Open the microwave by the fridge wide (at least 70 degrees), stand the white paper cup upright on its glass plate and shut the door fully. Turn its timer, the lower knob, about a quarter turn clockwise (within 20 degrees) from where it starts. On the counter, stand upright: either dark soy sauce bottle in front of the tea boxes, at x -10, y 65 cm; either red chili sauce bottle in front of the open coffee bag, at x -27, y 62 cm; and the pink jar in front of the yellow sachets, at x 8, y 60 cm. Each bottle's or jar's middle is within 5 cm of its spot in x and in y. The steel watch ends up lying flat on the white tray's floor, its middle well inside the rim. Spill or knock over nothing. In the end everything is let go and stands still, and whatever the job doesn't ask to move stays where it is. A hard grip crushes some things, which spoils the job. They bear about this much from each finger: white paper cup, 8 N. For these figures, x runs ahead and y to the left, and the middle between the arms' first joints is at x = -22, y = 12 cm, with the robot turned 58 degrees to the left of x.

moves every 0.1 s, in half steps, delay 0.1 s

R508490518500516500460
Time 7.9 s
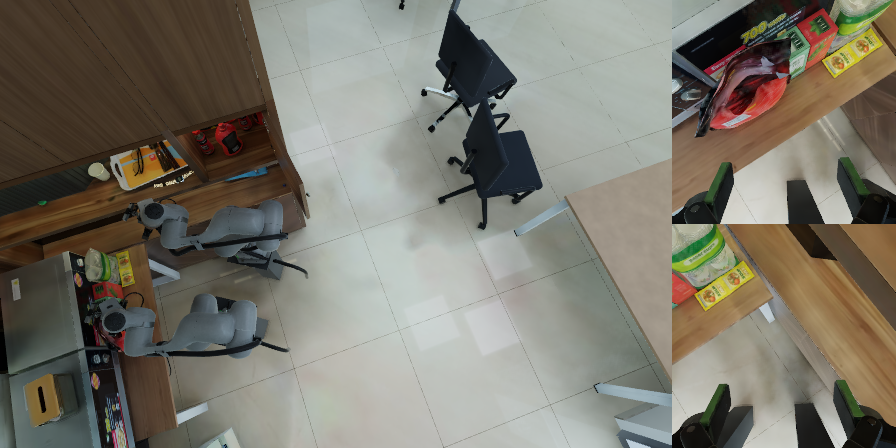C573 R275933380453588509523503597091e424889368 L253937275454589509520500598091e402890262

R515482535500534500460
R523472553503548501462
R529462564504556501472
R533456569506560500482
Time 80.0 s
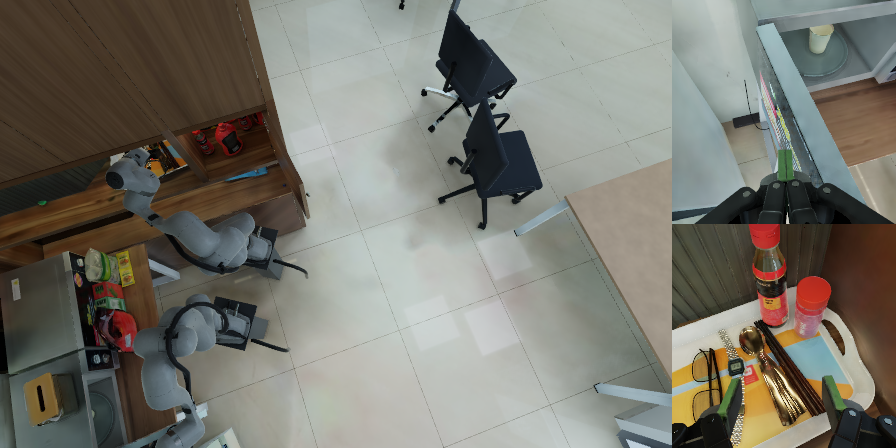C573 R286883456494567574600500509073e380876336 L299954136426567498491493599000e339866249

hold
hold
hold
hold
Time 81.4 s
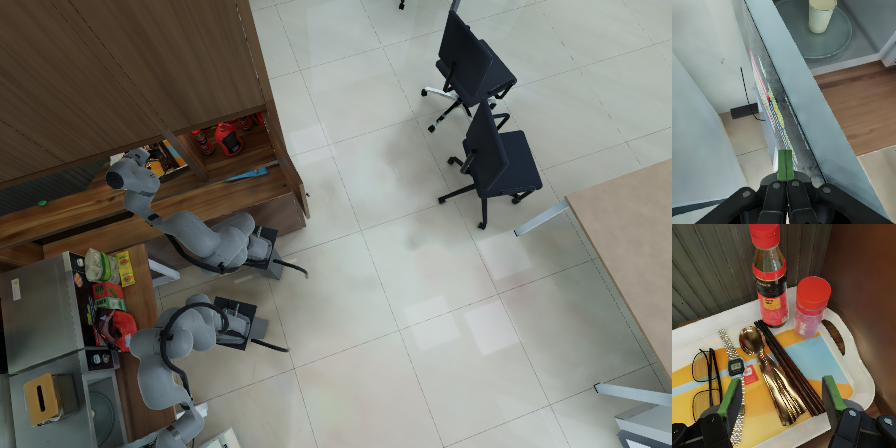C573 R286883456494567574600500509073e380876336 L298967141430571498491493599000e338866249

L464484610511492515500
L462480611513490513500
L462482611514490510500
L469486588511492507500
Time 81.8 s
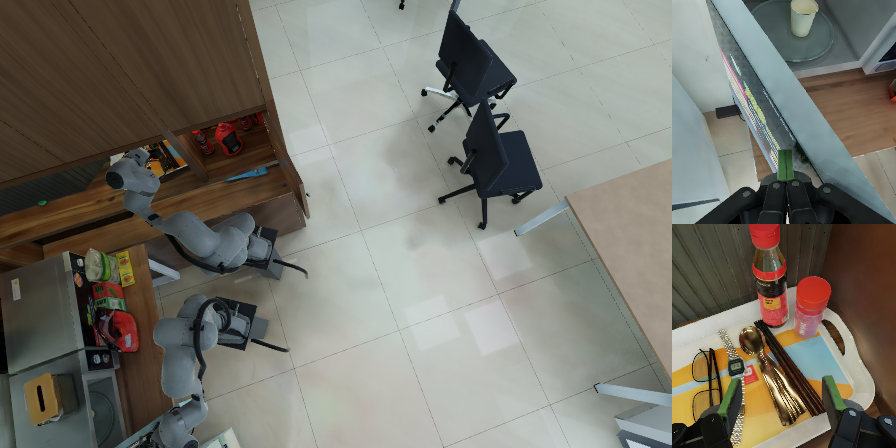C573 R286883456494567574600500509073e380876336 L294967156427569501488485598000e360866258

L464490585510492505500
L460496586511490503500
L452498593513488500500
L462500577510490499500
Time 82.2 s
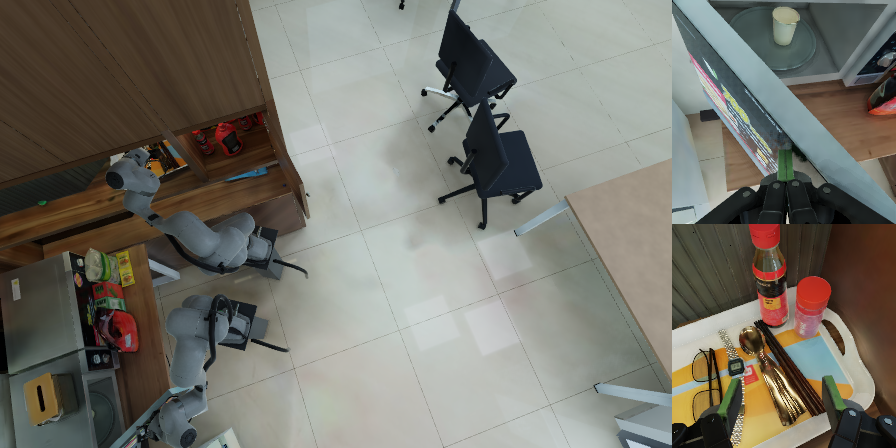C573 R286883456494567574600500509073e380876336 L290966165426567503486480597000e367867265

L457500577510492499500
L453498576510490499500
L444500581512488498500
L454500567510490499500
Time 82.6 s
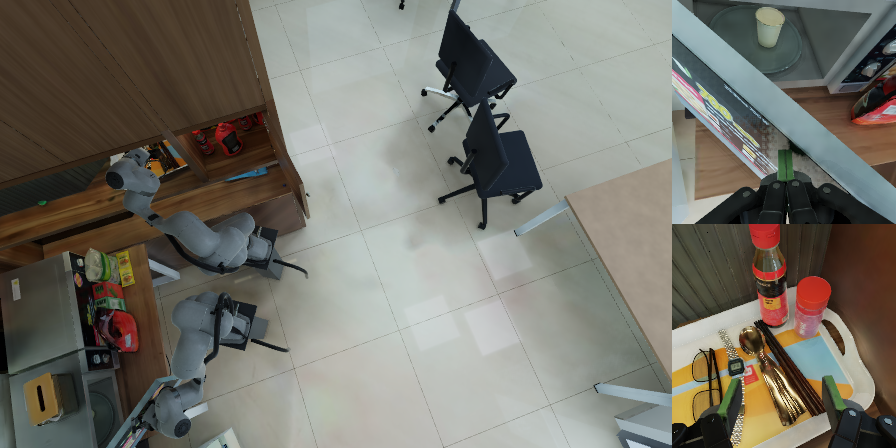C573 R286883456494567574600500509073e380876336 L282966176426567505482474595000e371868271

L447500565511490501500
L442498563511490501500
L429498567513488500500
L441498552511490501500
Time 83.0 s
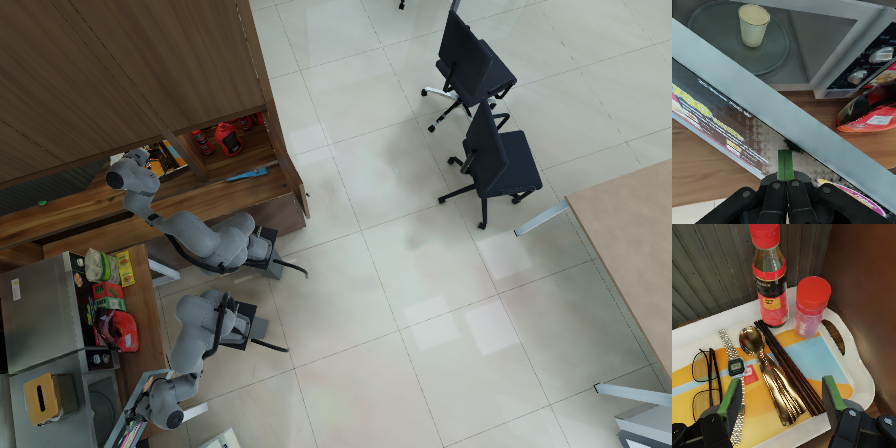C573 R286883456494567574600500509073e380876336 L275966185427568507480469593000e372869273

L433498553511490501500
L425498549511488503500
L414498553513486502500
L430500543511490501500e492496488
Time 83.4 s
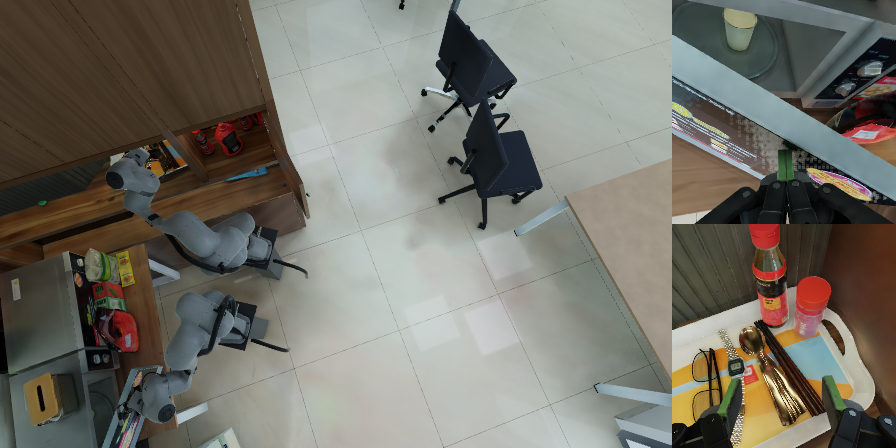C573 R286883456494567574600500509073e380876336 L265965191426567508477464590000e371868273

L425502541510490499500e479492481
L422506531511490496500
L411510531513488496500
L427510521510490497500
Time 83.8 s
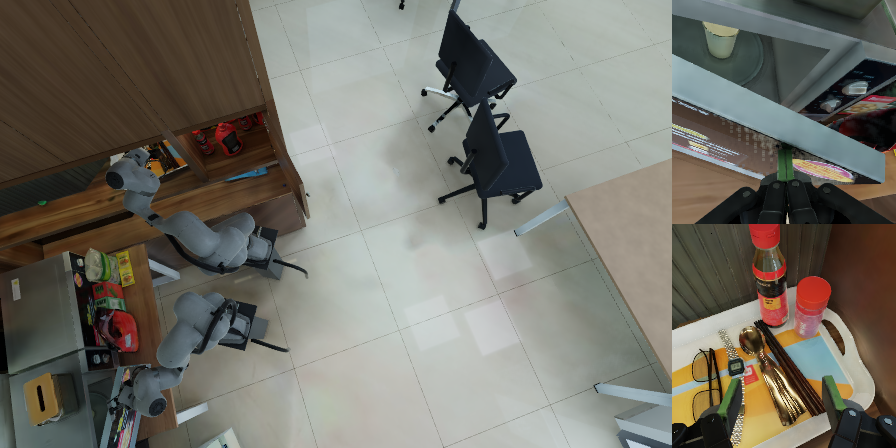C573 R286883456494567574600500509073e380876336 L254965198426566510475458587000e368867271

L420512513509490495500
L415512509509490495500
L405514505511488494500
L403516504509490495500
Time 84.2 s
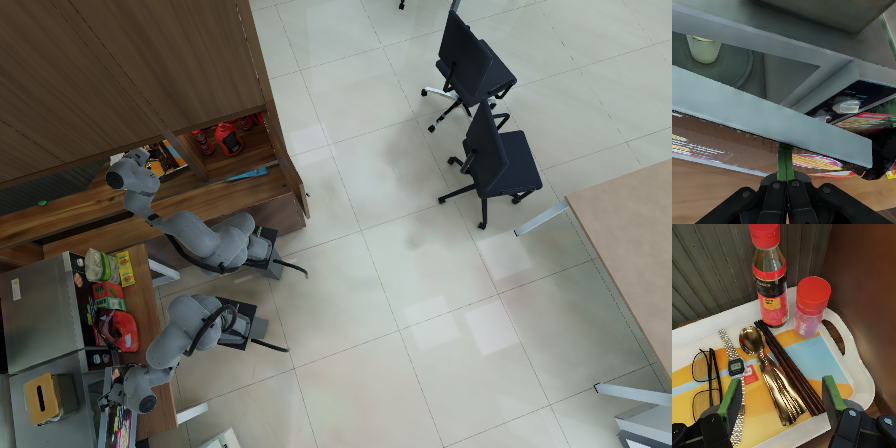C573 R286883456494567574600500509073e380876336 L243966201425566511473454585000e361865267

L409518498506492494500
L435516494503492495500
L448512489501492496500
L456510489501492496500
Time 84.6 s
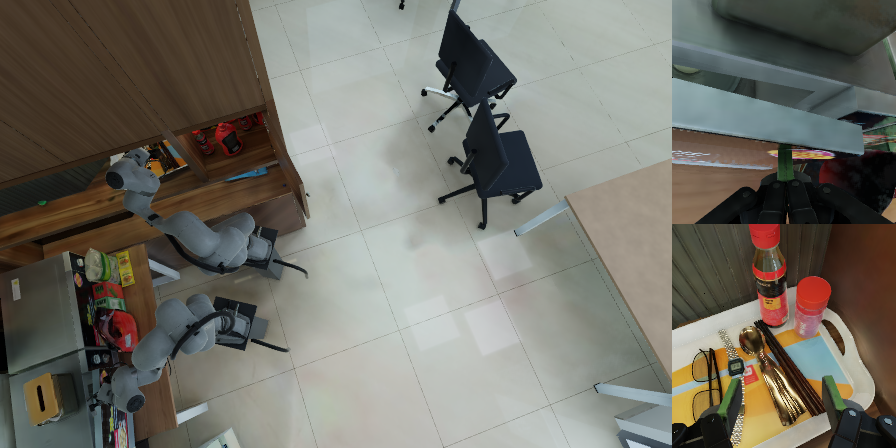C573 R286883456494567574600500509073e380876336 L233967202426566513471452583000e352864263

L457506491499494498500
L457506491499494498500
L464504493
L462502491
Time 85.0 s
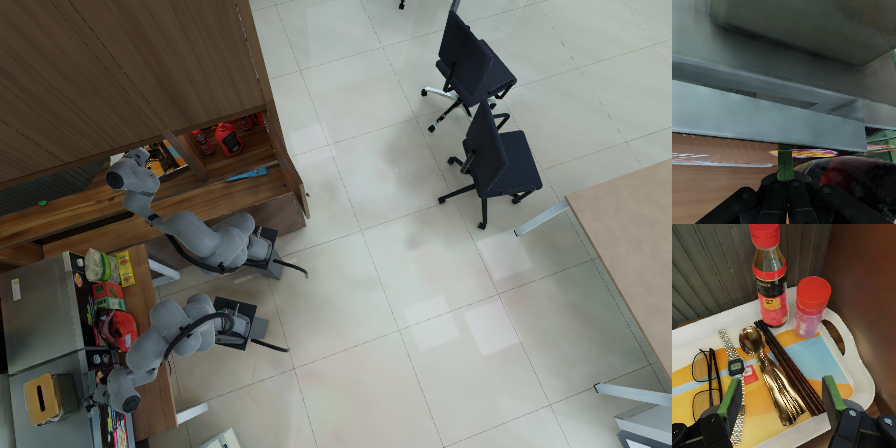C573 R286883456494567574600500509073e380876336 L230968201426566513470451582000e347864262

L459500490
L456500489
L454500487
L451500486
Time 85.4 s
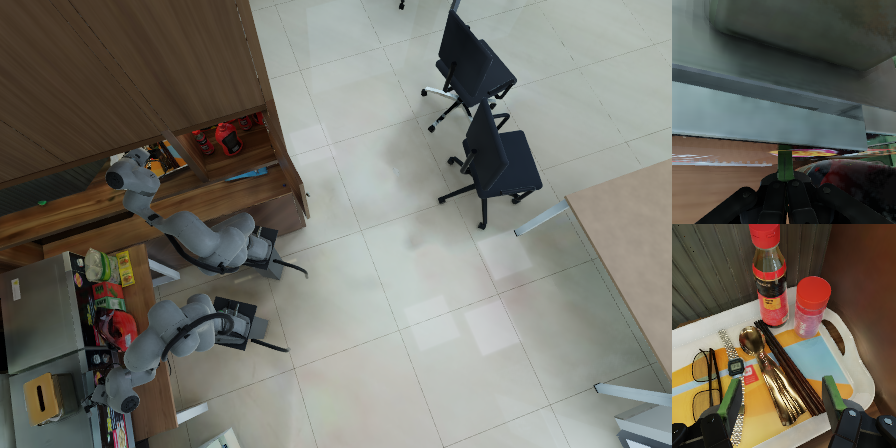C573 R286883456494567574600500509073e380876336 L228968201426566512469451582000e346864261

L451500486
L458500488
L465500490
L472500492
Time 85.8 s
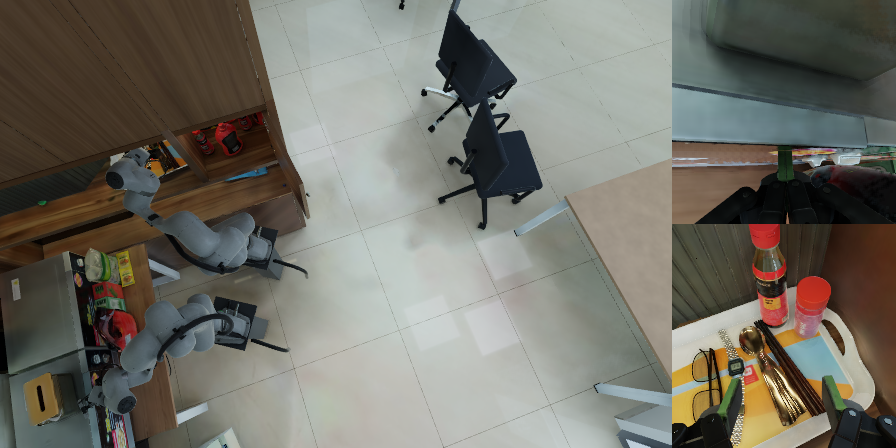C573 R286883456494567574600500509073e380876336 L225968200426567512469451582000e343864261

L475500493
L475498493
L475498493
L475498493
L475498493
L497508511506492506500
L518520530515488514500
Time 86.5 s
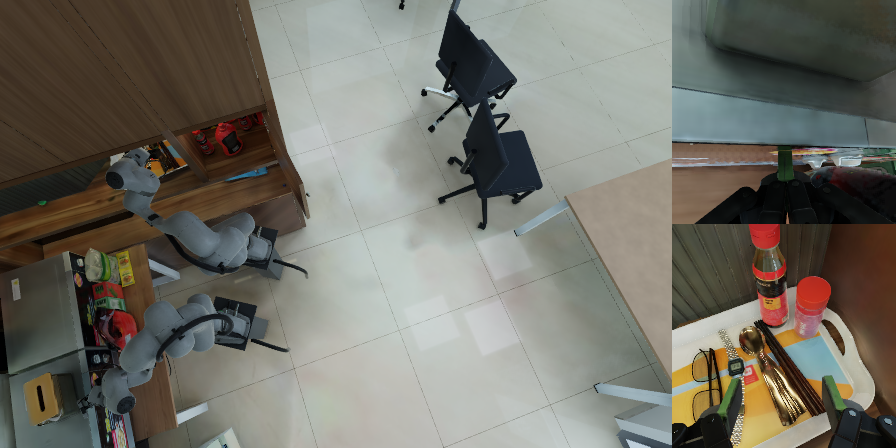C573 R286883456494567574600500509073e380876336 L225969200426566512469450581000e342864261

L523520533515490514500
L525528540523488518540
L524526541530486522540
L518526543536484528540
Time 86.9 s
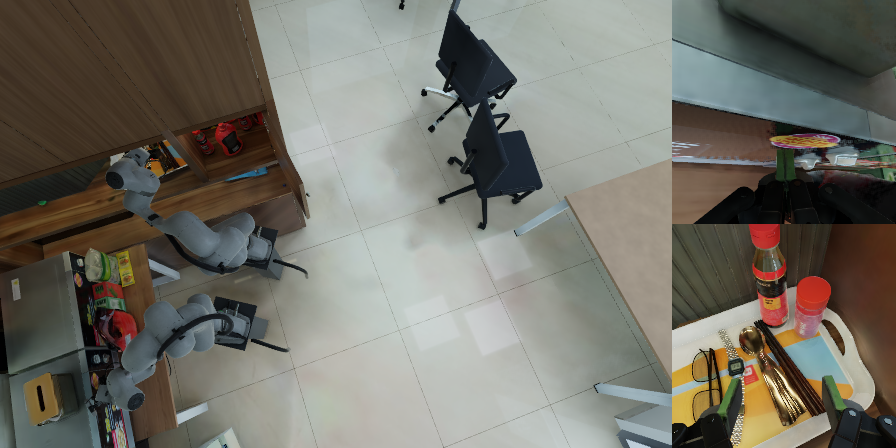C573 R286883456494567574600500509073e380876336 L227972204420558513468439572012e342864260

L513530542541484529540
L508534539543486528540
L505538536544488526532
L500542534545490523523
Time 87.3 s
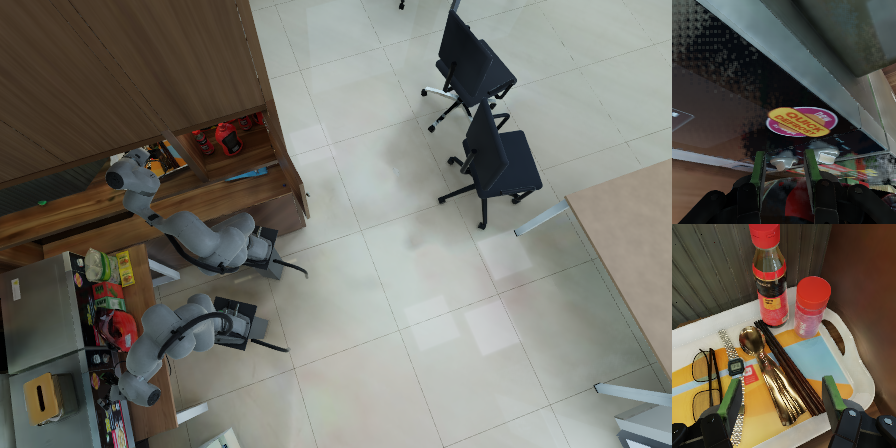C573 R286883456494567574600500509073e380876336 L228975209410540518475420554047e339864258

L498544532545492523514
L496548533547494521506
L496552533547494521500
L495556531550496518500
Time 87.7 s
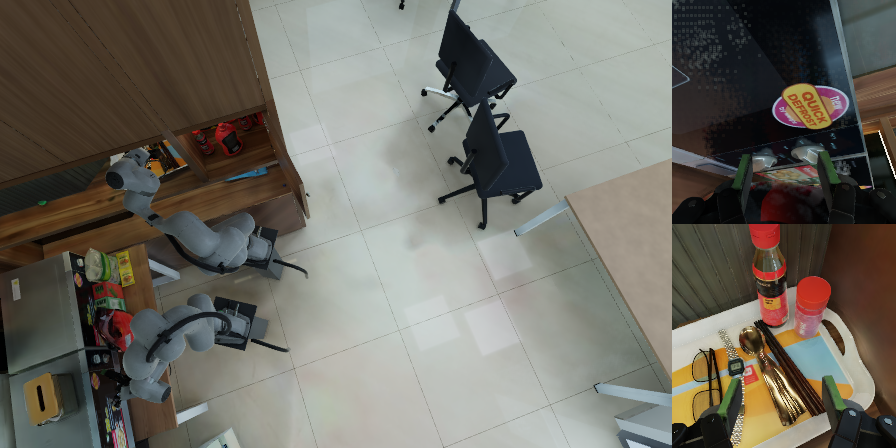C573 R286883456494567574600500509073e380876336 L227978213405521522487407534061e327867254

L497558530552498517500
L495560529554500516500
L493562530554504516500
L487566531555506514500
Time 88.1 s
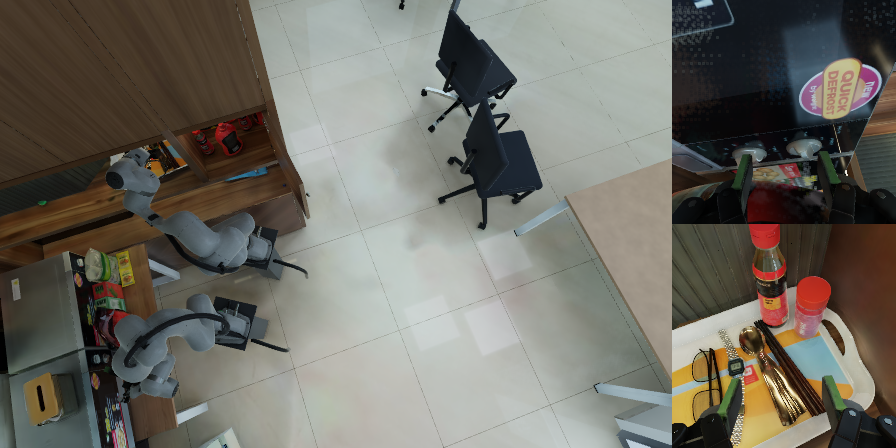C573 R286883456494567574600500509073e380876336 L226983218403502525500400510061e310874249

L481566533555510514500
L476566535555512514500
L470564537553514515500
L463556535550516513500
